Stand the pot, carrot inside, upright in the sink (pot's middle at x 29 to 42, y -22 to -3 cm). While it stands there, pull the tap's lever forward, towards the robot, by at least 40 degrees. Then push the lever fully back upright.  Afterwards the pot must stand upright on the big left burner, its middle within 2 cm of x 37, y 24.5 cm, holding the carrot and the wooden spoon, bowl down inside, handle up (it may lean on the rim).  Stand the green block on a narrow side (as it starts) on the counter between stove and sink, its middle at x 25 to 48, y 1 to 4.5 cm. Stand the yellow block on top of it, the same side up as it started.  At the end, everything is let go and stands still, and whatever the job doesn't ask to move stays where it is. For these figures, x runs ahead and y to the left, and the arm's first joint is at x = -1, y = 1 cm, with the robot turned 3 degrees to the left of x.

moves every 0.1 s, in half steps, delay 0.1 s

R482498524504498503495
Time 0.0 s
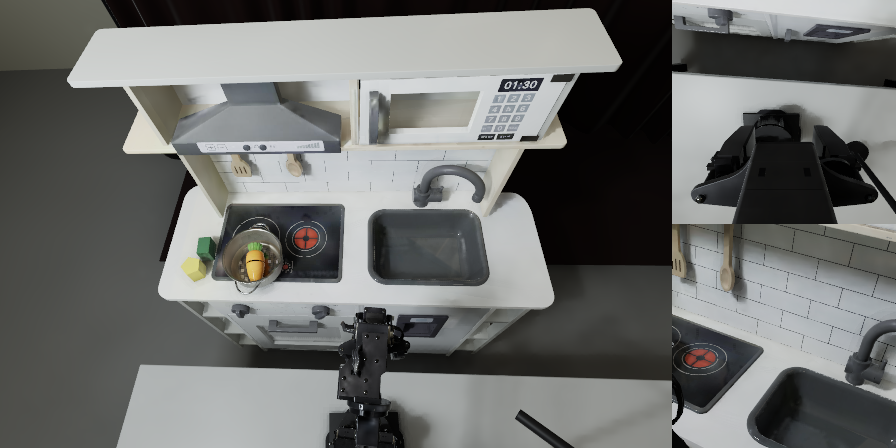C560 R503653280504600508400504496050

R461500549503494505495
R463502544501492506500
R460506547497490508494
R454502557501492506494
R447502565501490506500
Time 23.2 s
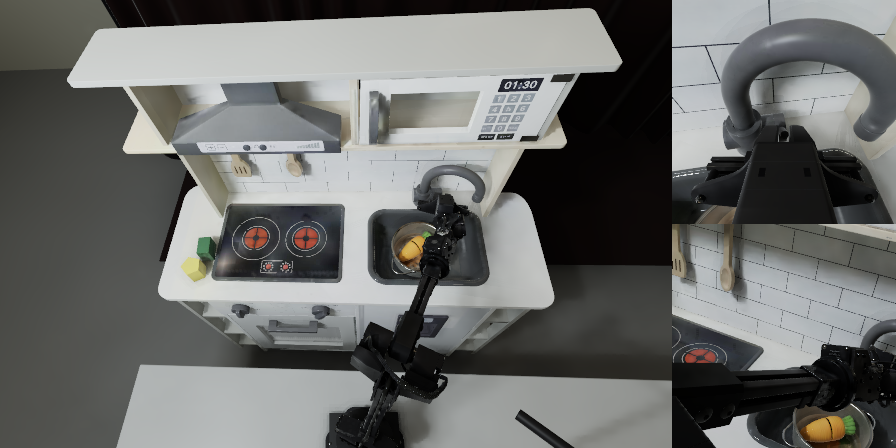C560 R544668362519547586402502521008

R499510487
R498512486
R498514486
R498514486
R499510487
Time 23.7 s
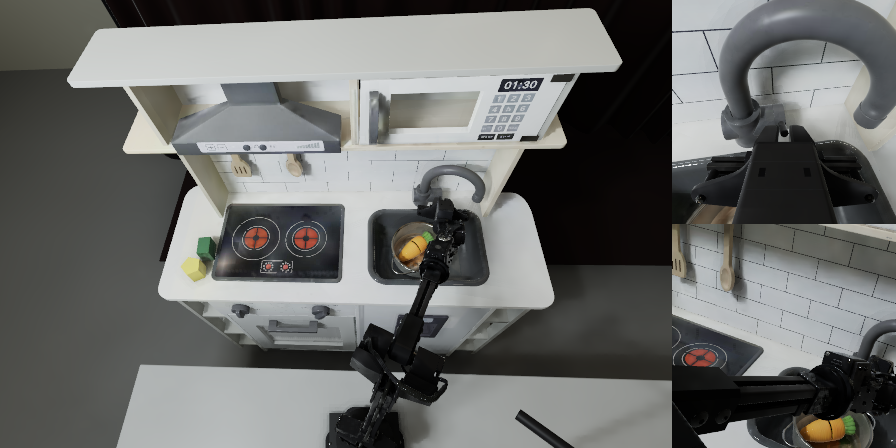C560 R544670361519546586402502521008

R498508492
R499504494
R499504494
R499504494
R499504494
R499504494
R499504494
R497502495
R496502495
R498502496
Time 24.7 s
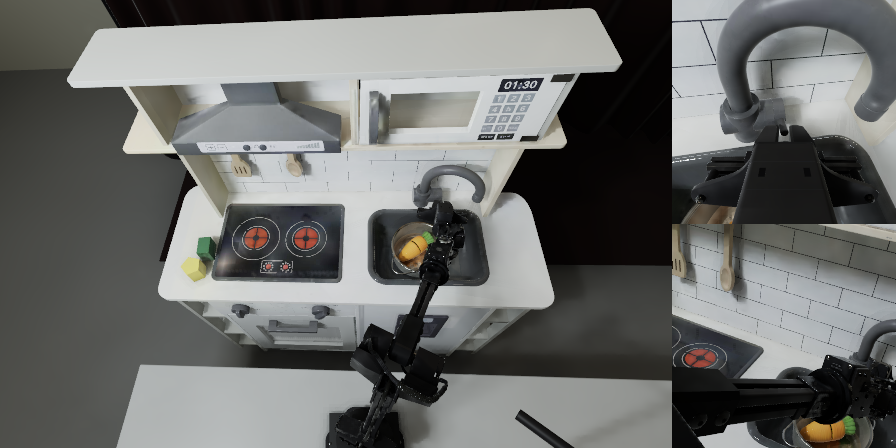C560 R544671360519547586402502521008

R498502496
hold
hold
R502486504
R504472509
R505468520
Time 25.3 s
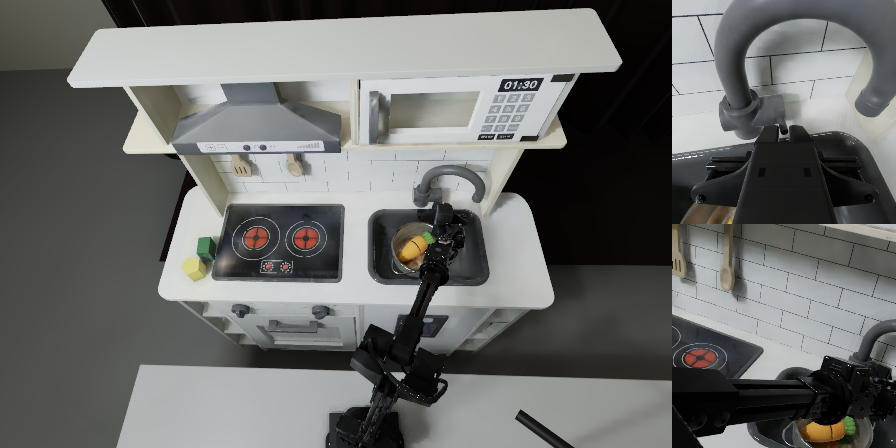C560 R544672359519549585402501521008

R504468527
R503470534
R499480536
R497488530
R497494521
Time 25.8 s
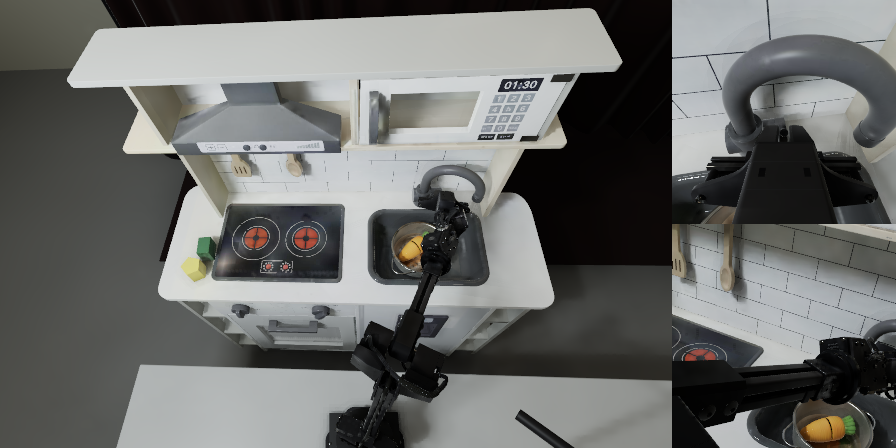C560 R544666364518548586402501520008

R497498517
R497500521
R496500524
R496502524
R496502520
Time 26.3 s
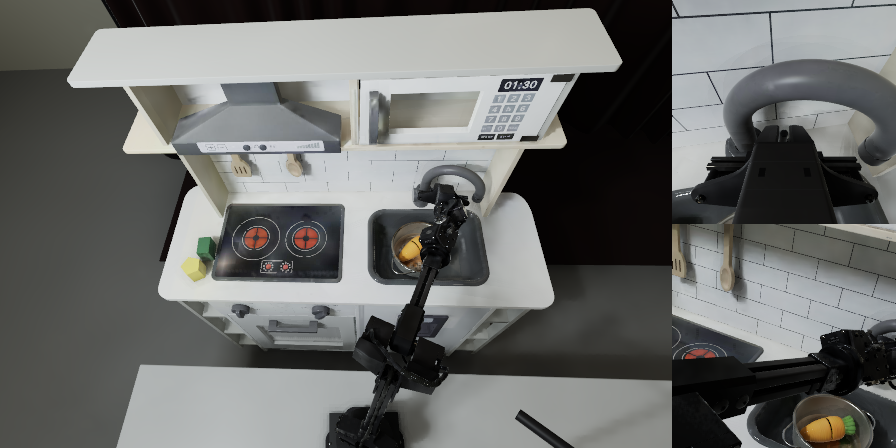C560 R545666367518548586402501521008

R496502520
R495504518
R495502513
R493504514
R493502514
R493502514
R493502514
R493502514
R493502514502498499514
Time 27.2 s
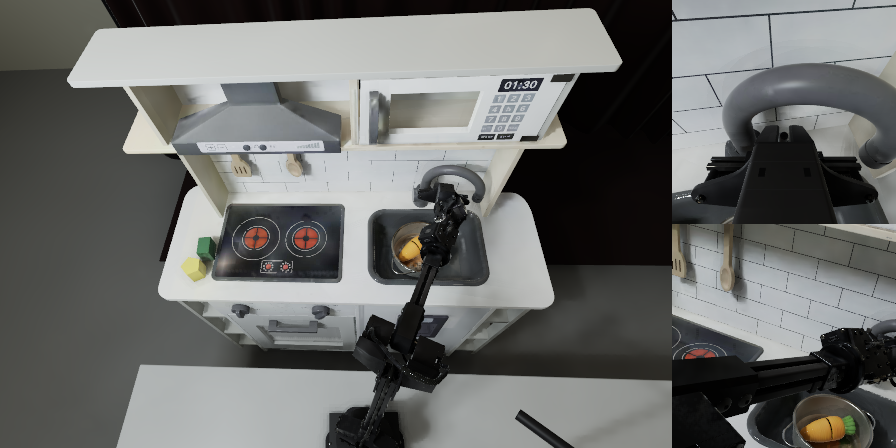C560 R545666367518548586402500521008

R493502514502498499511
R494504511500498500506
R497500508
R496500506
R496500506
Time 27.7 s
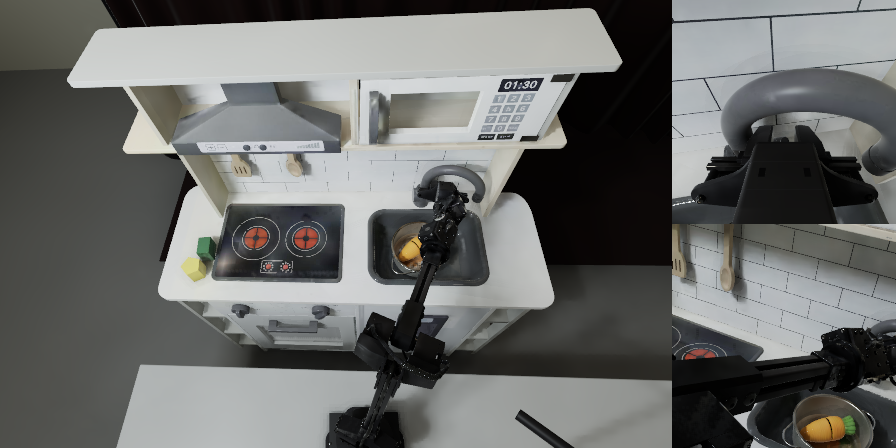C560 R545666369519547586402501521018

R489486481
R481472456
R485474463
R474464468499498498500
R457468460495496498500
R444464456495494498500
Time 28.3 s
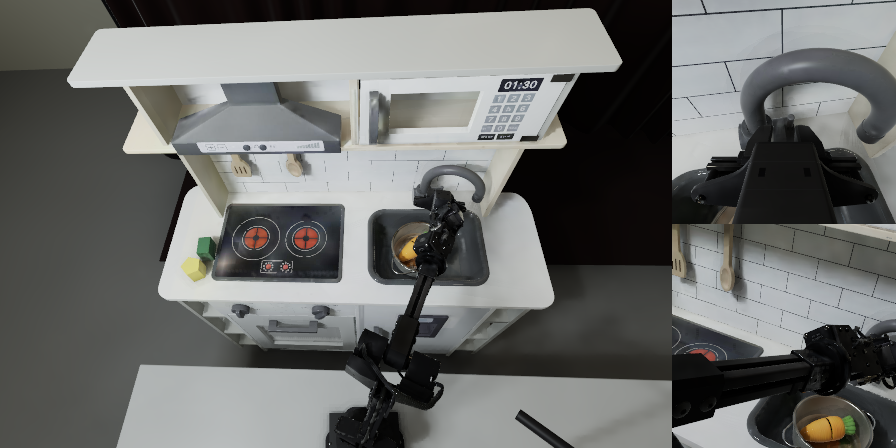C560 R541664361518551584402501521018

R459466475
R458470480499496498508
R444476475493496499508
R428470474493492499505
R449472486499494498500
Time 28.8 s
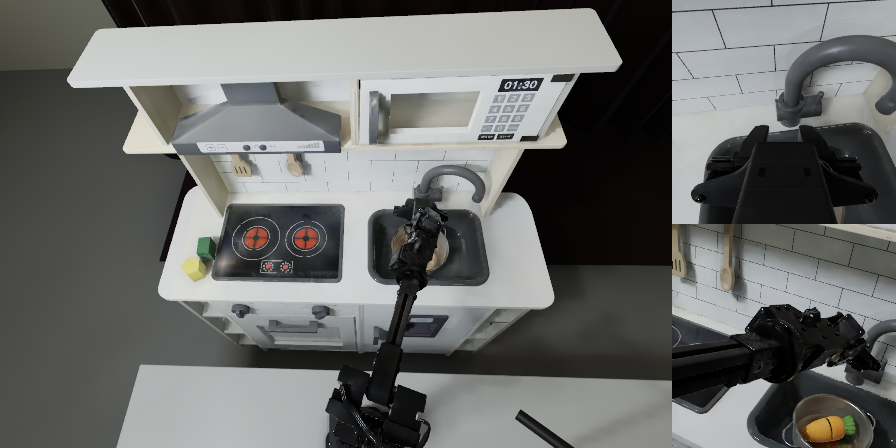C560 R529659353515556581402501518025

R450476488499496498500
R437484483493496499500
R423478481493492499500
R447478490497494499500
R446480492497494499508
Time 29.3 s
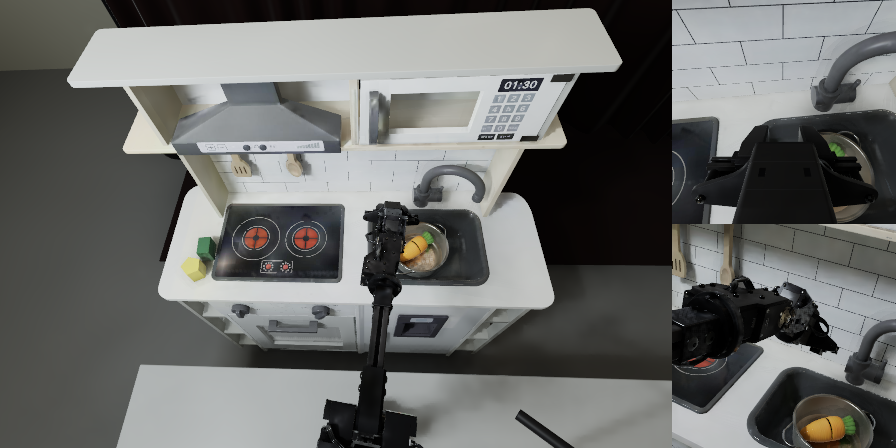C560 R514656349512561578401501515026

R436484490496496500508
R420478489495492498505
R444482493497492499500
R445484495497494499505
R436482495496498500505
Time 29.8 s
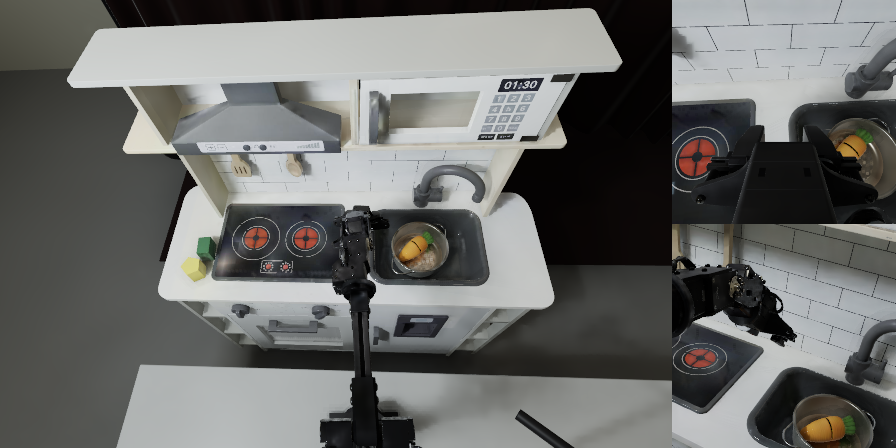C560 R501656345510567573401502512034

R418480494496492500500
R442484499498492501500
R445488500498494501500
R436488499496498500500
R417486497494494501500
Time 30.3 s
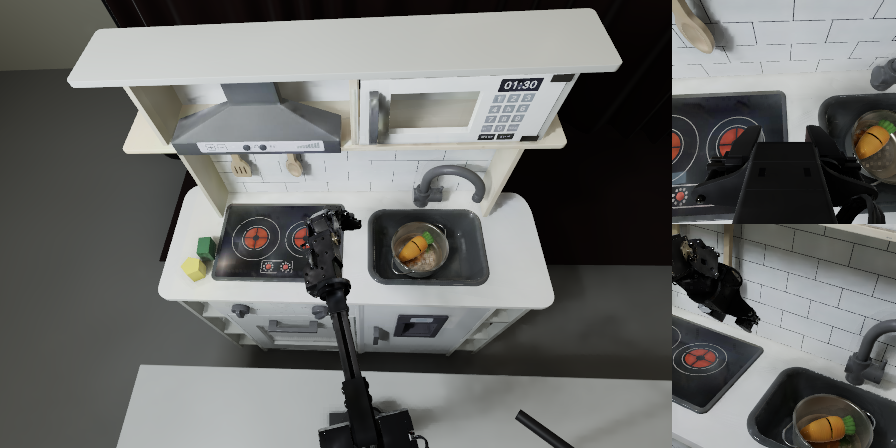C560 R487652343508571570400501510038

R443496500496494500500
R443498500496494500508
R434496500493496499508
R419496501491494500500
R443500500496494500500
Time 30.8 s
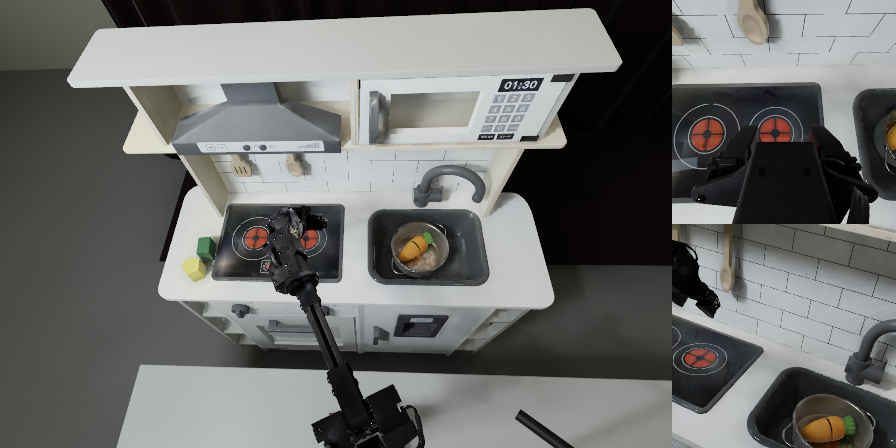C560 R472651342505576565400501506045

R444502502496496500500
R435498502494498501500
R417502502493494499500
R443504500496494500500
R444506502496496500500
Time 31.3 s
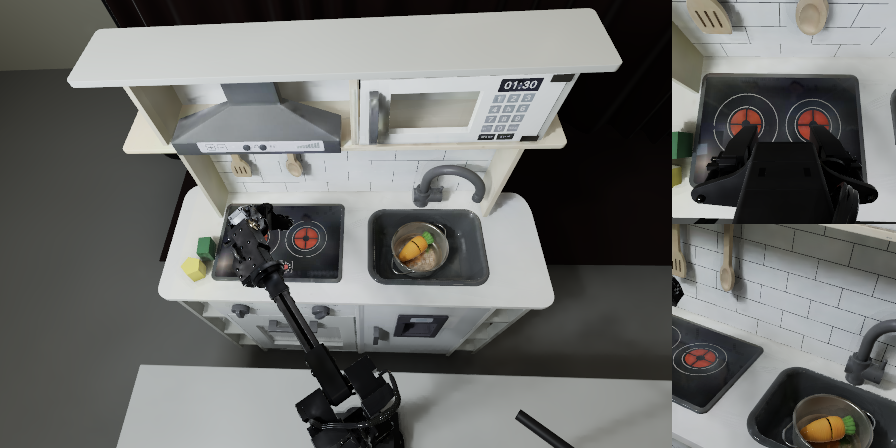C560 R457651342502580560400501503045

R435504502492498502500
R417508502491494500500
R441508501496496500500
R443512500494496501500
R434510500492498502500
